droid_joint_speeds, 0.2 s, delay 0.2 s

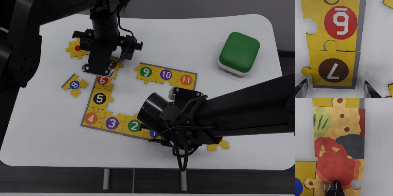R joints 57 111 47 -17 17 66, 214 -72 14, 29 -3 -96, -20 -98 -3, 0. L joints -25 144 111 -56 -2 166, 431 98 18, 0 1 -100, 21 98 1, 63. Camera -12 10 711, 42 -2 -91, 0 -100 2

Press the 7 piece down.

[0.00, -0.02, -0.03, 0.03, -0.02, 0.00, 1.00, -0.02, -0.19, -0.41, 0.20, 0.01, -0.03, 0.32]
